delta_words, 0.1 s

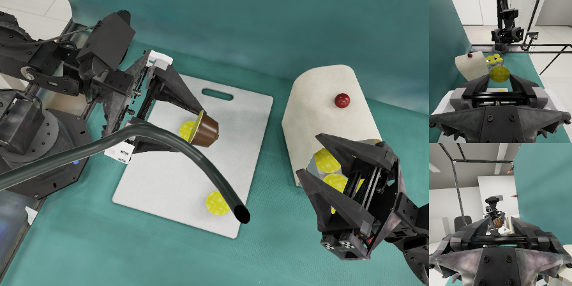R 122 384 176, -75 -44 50, 49 13 86, 55. L -30 424 239, 90 34 -27, -28 0 -96, 50. Camera 737, 0 89 45, 100 0 0

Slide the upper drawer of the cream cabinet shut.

R right 21 down 23 near 14 tipnear 4 cw 4 tipright 5 open 1 L left 8 down 38 away 7 tipaway 2 ccw 1 tipleft 9 close 11
